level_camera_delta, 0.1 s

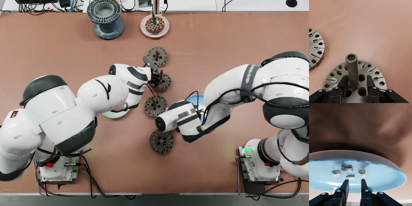R 255 1008 333, 64 64 42, -55 2 83, 25. L 34 977 510, 63 72 29, 56 -16 -81, 37. Camera 1043, 0 94 34, 100 0 0

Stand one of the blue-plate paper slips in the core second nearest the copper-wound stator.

R491513509502497499501 L506510511501497499499
